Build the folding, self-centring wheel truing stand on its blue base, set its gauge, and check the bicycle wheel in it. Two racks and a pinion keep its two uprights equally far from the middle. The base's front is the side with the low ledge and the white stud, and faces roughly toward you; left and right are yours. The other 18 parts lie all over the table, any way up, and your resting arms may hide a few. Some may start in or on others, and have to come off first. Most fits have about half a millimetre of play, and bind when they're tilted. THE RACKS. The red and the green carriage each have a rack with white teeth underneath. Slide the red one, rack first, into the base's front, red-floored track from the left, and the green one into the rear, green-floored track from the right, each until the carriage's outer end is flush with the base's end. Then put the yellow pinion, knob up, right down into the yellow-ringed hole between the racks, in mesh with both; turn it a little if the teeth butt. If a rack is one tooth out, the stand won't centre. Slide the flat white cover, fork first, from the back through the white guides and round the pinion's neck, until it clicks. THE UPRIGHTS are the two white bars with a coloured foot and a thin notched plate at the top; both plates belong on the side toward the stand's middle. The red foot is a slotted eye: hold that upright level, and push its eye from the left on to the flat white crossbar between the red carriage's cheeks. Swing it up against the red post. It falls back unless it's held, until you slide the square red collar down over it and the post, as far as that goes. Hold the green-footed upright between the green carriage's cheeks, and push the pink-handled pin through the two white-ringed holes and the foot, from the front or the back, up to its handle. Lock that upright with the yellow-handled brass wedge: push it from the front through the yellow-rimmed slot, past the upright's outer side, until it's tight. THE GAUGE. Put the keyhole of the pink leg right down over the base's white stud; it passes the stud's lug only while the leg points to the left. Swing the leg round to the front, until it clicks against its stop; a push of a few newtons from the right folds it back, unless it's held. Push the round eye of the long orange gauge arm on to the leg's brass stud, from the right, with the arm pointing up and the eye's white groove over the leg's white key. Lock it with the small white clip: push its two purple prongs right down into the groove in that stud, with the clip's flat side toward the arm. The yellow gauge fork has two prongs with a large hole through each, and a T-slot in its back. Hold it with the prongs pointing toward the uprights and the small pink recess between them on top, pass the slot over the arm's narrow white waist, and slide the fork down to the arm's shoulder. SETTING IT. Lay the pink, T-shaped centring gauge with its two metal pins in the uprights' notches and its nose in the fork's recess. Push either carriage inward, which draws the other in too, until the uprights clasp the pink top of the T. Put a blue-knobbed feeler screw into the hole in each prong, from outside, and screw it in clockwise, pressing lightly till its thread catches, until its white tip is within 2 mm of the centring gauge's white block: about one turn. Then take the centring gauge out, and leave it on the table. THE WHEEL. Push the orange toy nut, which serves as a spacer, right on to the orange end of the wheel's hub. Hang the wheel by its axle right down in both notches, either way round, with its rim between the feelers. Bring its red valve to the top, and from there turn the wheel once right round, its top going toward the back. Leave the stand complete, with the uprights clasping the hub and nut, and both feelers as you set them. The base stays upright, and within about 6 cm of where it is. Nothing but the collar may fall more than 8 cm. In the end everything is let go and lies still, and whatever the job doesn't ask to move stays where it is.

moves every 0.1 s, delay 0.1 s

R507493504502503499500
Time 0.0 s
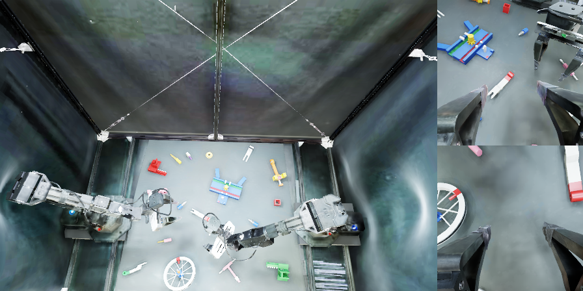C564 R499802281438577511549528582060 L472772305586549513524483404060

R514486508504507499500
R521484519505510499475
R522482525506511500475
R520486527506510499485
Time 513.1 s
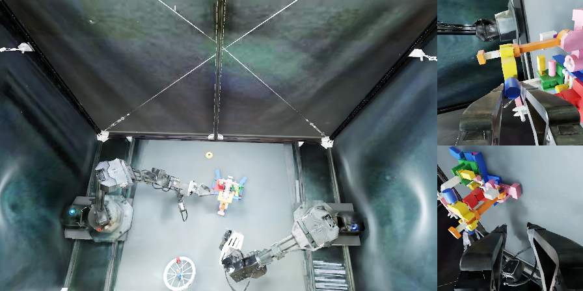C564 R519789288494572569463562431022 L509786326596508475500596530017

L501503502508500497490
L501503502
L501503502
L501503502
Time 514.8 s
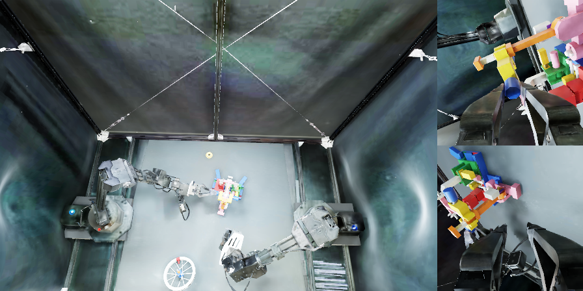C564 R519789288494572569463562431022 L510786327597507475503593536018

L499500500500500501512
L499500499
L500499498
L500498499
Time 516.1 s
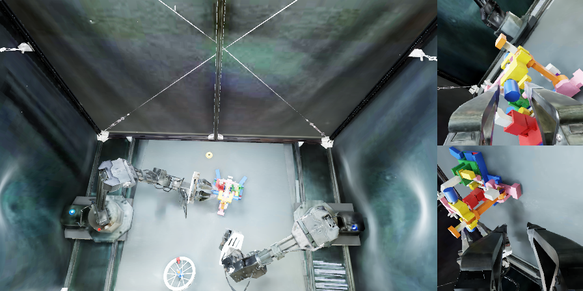C564 R519789288494572569463562431022 L511786327597504475478563426030

L504499500465500507500
L502501501486500502500
L502501501
L502502502
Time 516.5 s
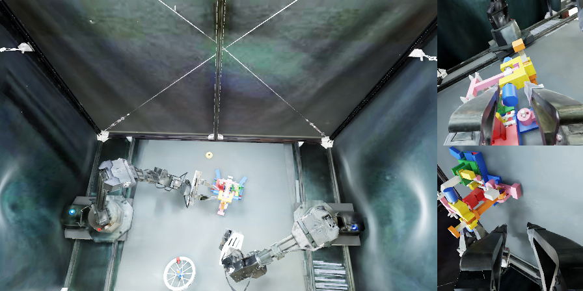C564 R519789288494572569463562431022 L511786326597502474475536410030

L502501503
L502501502
hold
L501500502
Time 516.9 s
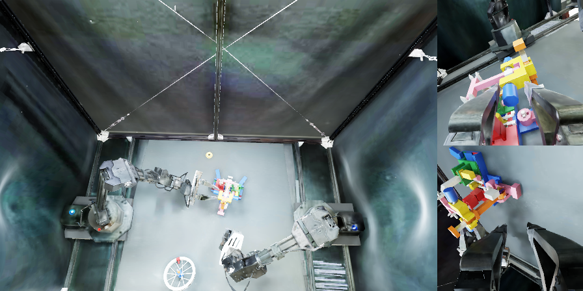C564 R519789288494572569463562431022 L512786326597502474475536410030

hold
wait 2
L500502503497501499500
L500504503494502498500
L499503503495501499470
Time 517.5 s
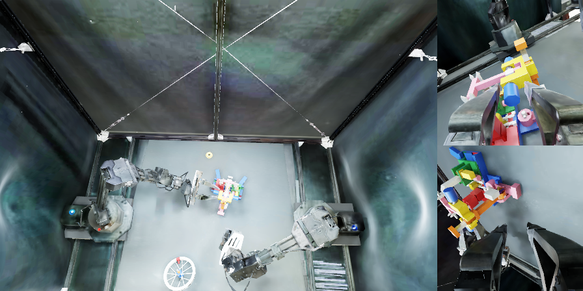C564 R519789288494572569463562431022 L512787327596500473475534409030

L499502501498501500470
L499500499499501500484
L499501499499500500484
L500500498500500500484
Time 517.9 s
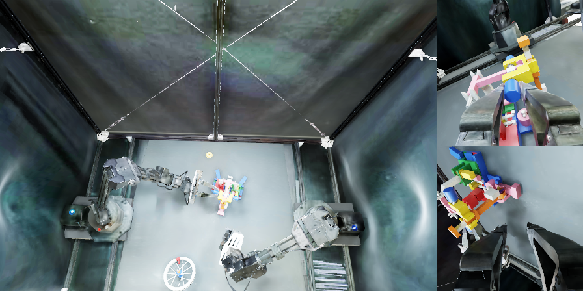C564 R519789288494572569463562431022 L512787327596499473475532409017

hold
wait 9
L499500499490500503490
L499500499481500505490
L500500500476500507490
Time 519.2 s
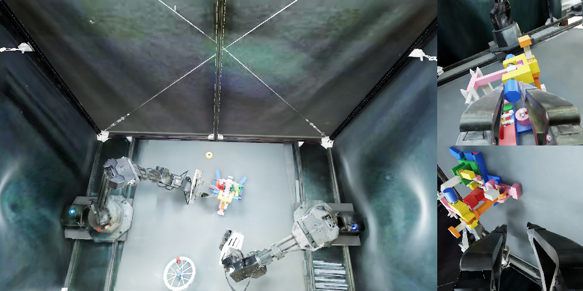C564 R519789288494572569463562431022 L512787327596499474475521406017

L499499500475499507490
L500499500484500505490
L499499499494500502490
hold
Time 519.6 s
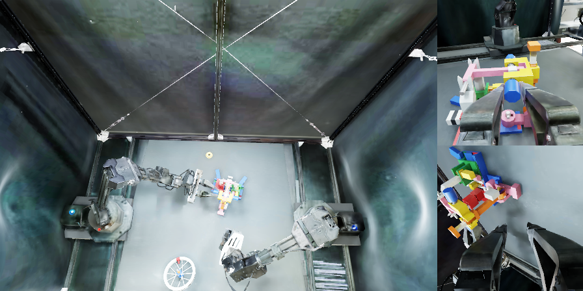C564 R519789288494572569463562431022 L512787327597500475475499403017

hold
hold
hold
L500499499500501500514
L500499500500500500514
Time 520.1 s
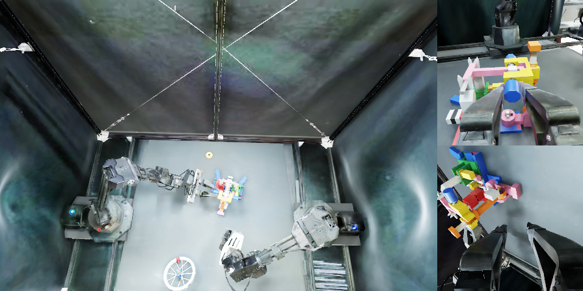C564 R519789288494572569463562431022 L511787327597500475475499403018

L500499500499500500512
hold
L501497500
L501498501
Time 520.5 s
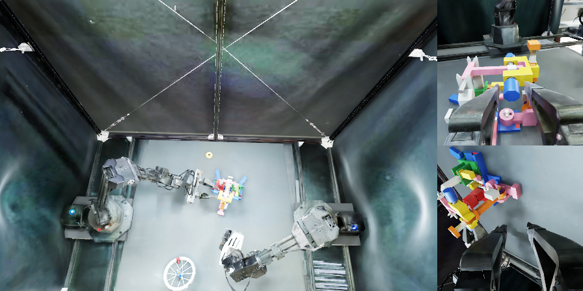C564 R519789288494572569463562431022 L511787327597501474474498403030

hold
L494498502
L489498504
L490499503
L490499506
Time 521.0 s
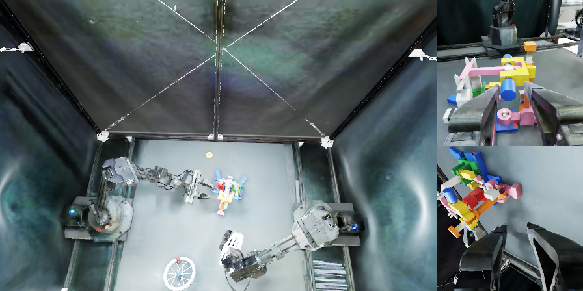C564 R519789288494572569463562431022 L509787327596500474474498404030

L489501505
L489501505
L489501506
L490500505
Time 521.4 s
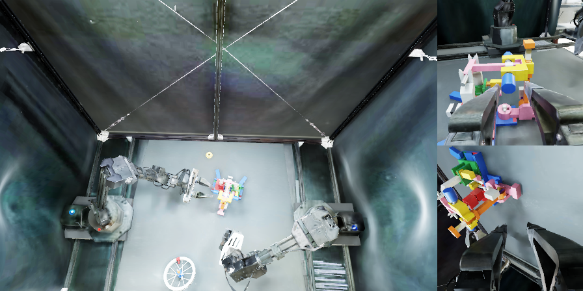C564 R519789288494572569463562431022 L506787328596500474474497404030

L490500505
L490501505
L493501504
L496501503
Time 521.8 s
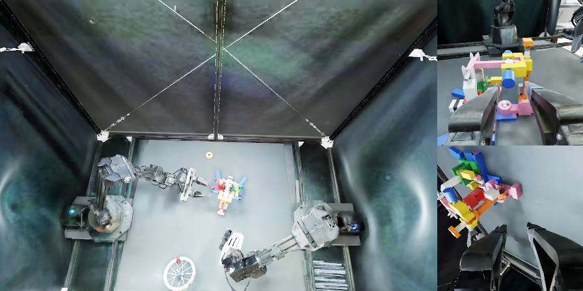C564 R519789288494572569463562431022 L504787329597500474474497404030

L498502502
L498501502
L498501502
L498501502
L498501502
L499501502
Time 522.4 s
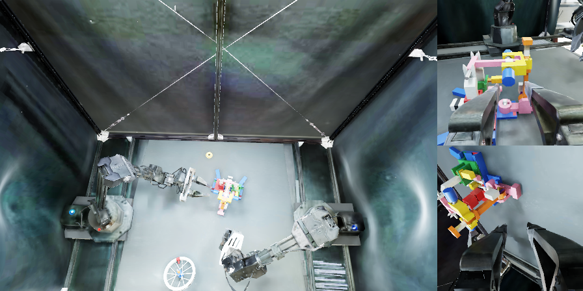C564 R519789288494572569463562431022 L503787329597500474474498403030

hold
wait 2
R501497498499503502500 L497500501501497503500
R501494495498507503500 L493501500502495506500
R501487495496513506500 L487501495504492511500
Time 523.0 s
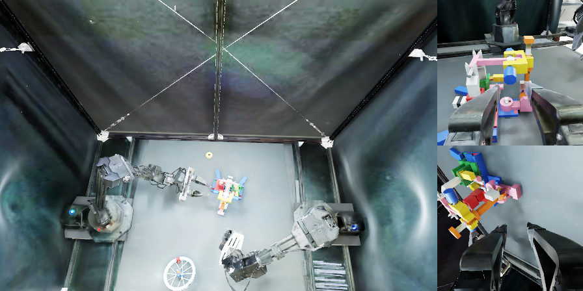C564 R519789288495573568460561432022 L502787330597503477477499403030

R500482496494516508500 L483502487505491515500
R500482501494518509500 L481503473506493517500
R500482505494518509500 L480503464507495518500
R499485505496513506500 L486504471505497513500
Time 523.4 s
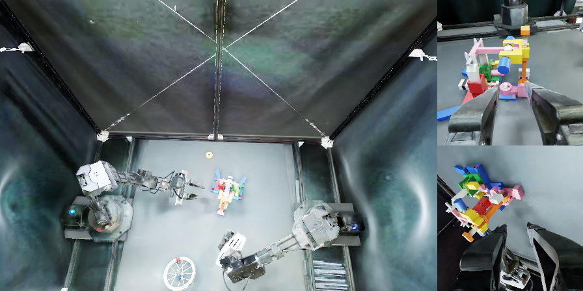C564 R520784287500576565445554437022 L496787326597519488487502401030

R499488506496512505506 L487504470504499511500
R499488506495512506506 L486505468504500512500
R498486507495513507500 L486503461504502512500
R499486510495513507500 L486504458503504512500
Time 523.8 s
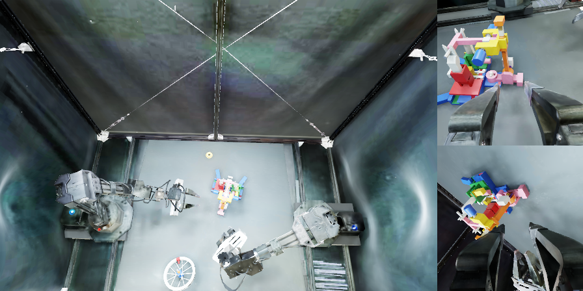C564 R520780289505580560432547444027 L491786314593534491488508401030

R499487510496513507500 L486504458502504511500
R499488510496513507500 L487504460502504511500
R498488511495514507506 L488505458501506511500
R498488511495514507506 L487505457501506511500
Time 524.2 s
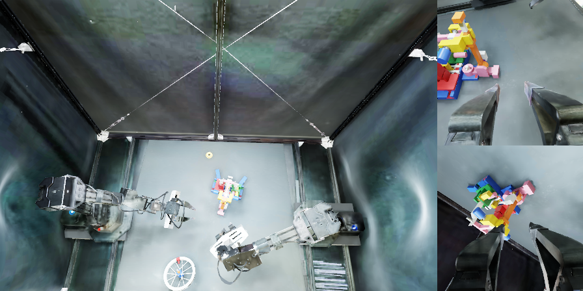C564 R520777292508583556421539453029 L486787300588545488482509402030

R498488512495513507500 L488504459501506511500
R499488512495513507500 L490502457500506511500
R499488513495514507500 L492500457499507511500
R498489513496513507500 L493499457498506511500
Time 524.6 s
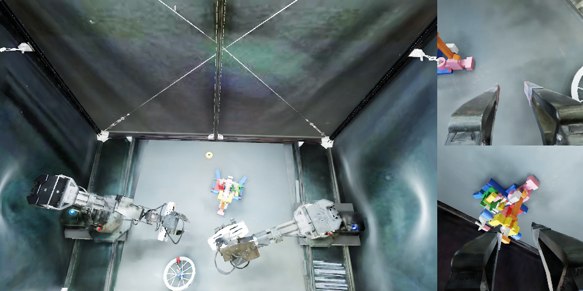C564 R520774296511586550412532465032 L481788287581557483474508404030

R498490515496513507500 L492500456499507513500
R498490515495514507500 L492499455499506513500
R498491514495513507500 L492499457499506513500
R498491517495515508500 L493498457501506513500
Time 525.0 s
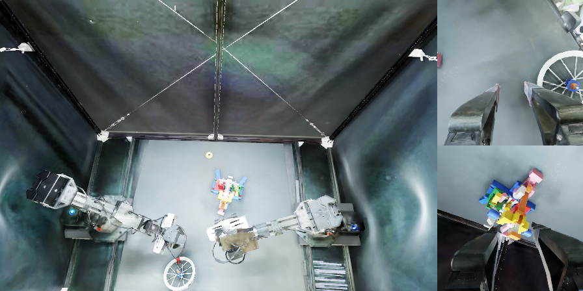C564 R521772301512589545406524477032 L477788273570568476467500406030

R498492517495515509500 L492501456502507515500
R497492515495513508500 L494502462501506513500
R497493518495514508500 L493503462500505515500
R498494520494516508500 L492503459500504518500
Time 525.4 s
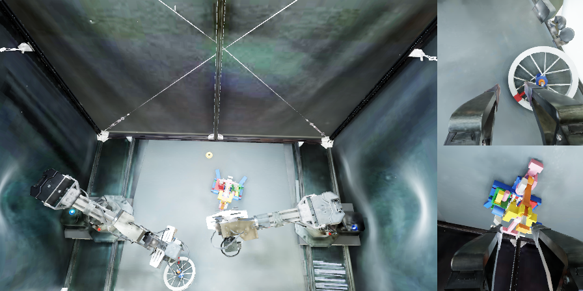C564 R521770306512592538402516492032 L474788262557578473462495408030

R498495516496512507500 L494503466500504514500
R497496518495513508500 L493504466500504515500
R497498522495516509500 L493505465500504517500
R499501528494519509500 L491507461500504520500
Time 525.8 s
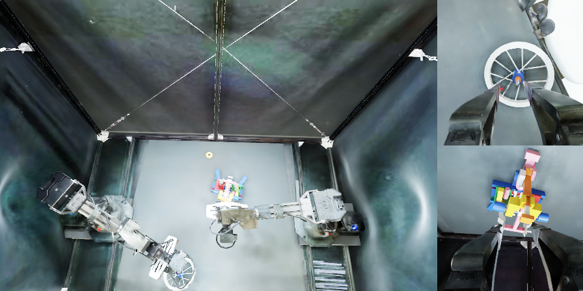C564 R520769312509594532401508507032 L471789251540587471461487409030

R500504534493520509500 L491507461500504521500
R501512535495513506500 L491508468500503520500
R501515533497507504500 L494507474500502517500
R501517527499503501500 L495506479500502514500
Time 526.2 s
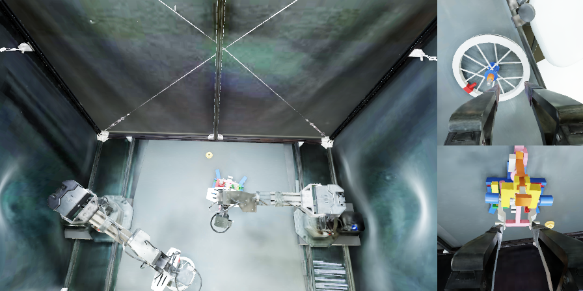C564 R520772325507596525403500524032 L467791242518594470463479410030

R501512518 L497505484500502510500
R502515512 L499504487500502508500
R502518510 L499505489500502507500
R501519508 L500505491500501507500
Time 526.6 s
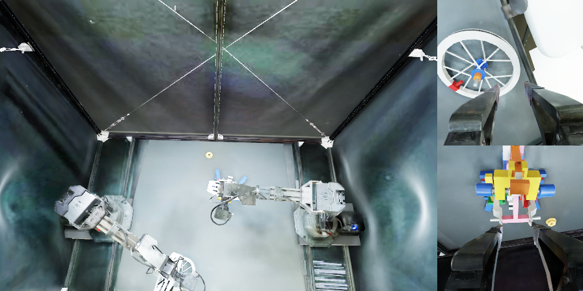C564 R521774329505597525403499524032 L466793239507595470464475410030

R501517508 L500504492500501506500
R502516507 L501503493500501505500
R502515506 L502504494500500504500
R502514506 L502503494500500504500
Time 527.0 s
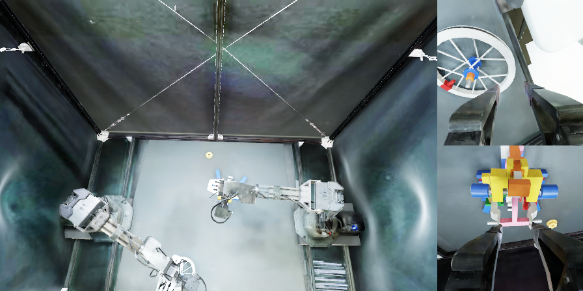C564 R521778331505597525403499524032 L465794237501595470465472410030

R502515506 L502503495500500504500
R502513506 L503502495500500504500
R501511504 L503501496
R501509502 L503501497
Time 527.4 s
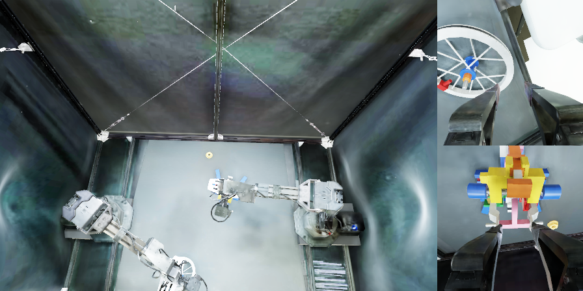C564 R521780333505597525403499524032 L465795236497595470467471410030

R502508502 L503501497
R501507502 L504500497
R502508502 L502500499
R501506501 L502500499
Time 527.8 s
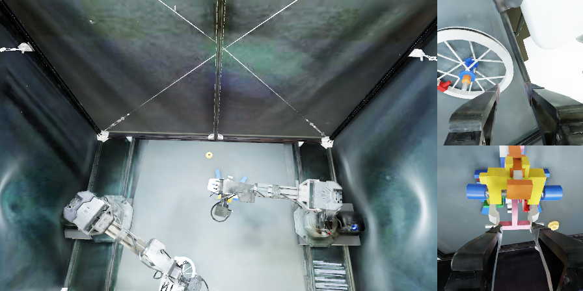C564 R521781333506597525403500524032 L465795236497595470467471410030

R501503500
hold
hold
hold
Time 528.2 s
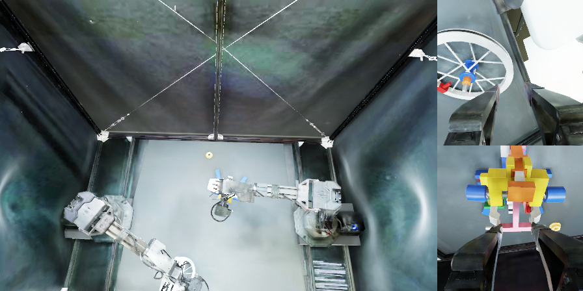C564 R521782333507597525403500525032 L466795236497595470467471410030

hold
R500506501
R500510503
R501510503500499500500
R501508503
R501509502
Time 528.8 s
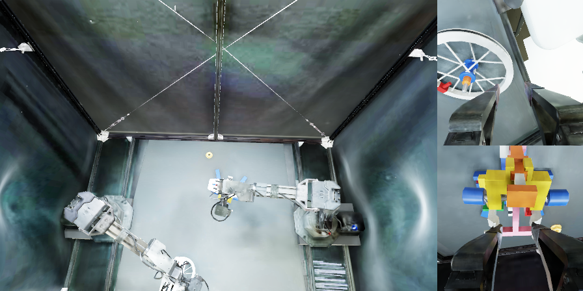C564 R521785334506597525403500524032 L466795236497595470467471410030

R500509502
R500508503
R501506502
R501506502
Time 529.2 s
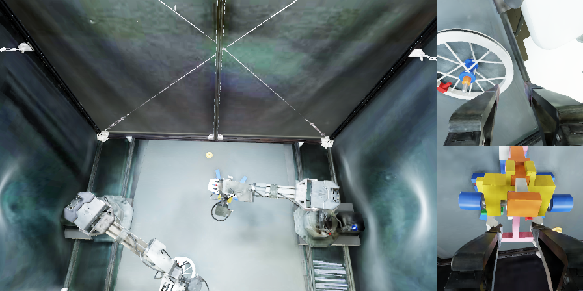C564 R521787335506597525403500524032 L466795236497595470467471410030

R501507502
R501505502
R500502501
hold
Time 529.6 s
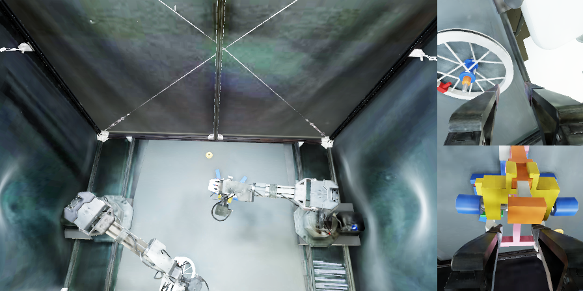C564 R521789335506597525403500524032 L466795236497595470467471410030

hold
hold
R500501500500500500468
R500501499500500500468
R500500500500500500481
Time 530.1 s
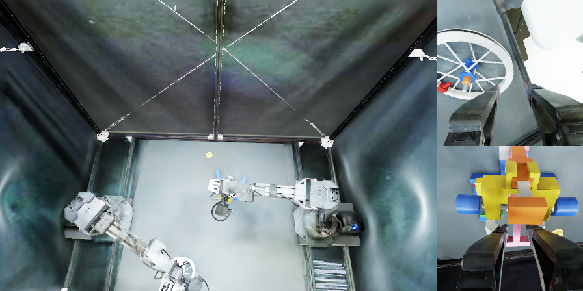C564 R522789335506597525403500523007 L466795236497595470467471410030

R501500501500501500494
R500500500500500500494
R500499500500500500494
R500496500
R500492500
R499487500
R498482500
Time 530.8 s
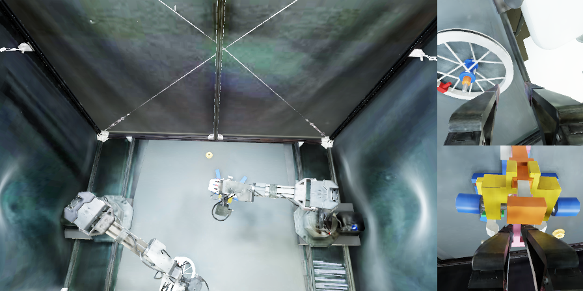C564 R522789335508597525403502524007 L466795236497595470467471410030

R497477501
R496475500
R496479500
R496484500
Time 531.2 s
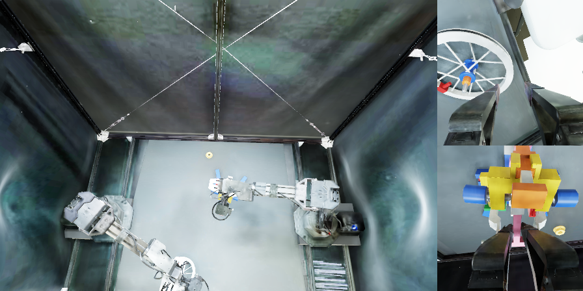C564 R523785335509596525403503524007 L466795236497595470467471410030

R495487500500500503494
R495488500500500503494
R495489501500500503494
R495489501500499503494
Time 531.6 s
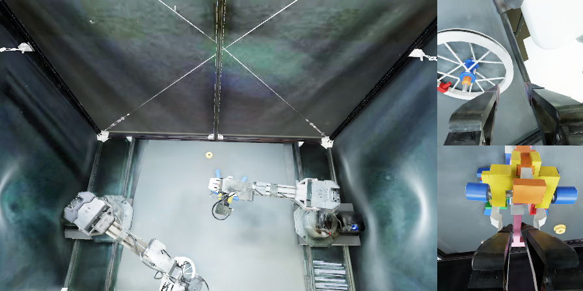C564 R522784335509597524403503524007 L466795236497595470467471410030

R497491501
R498495500
R499498500
hold
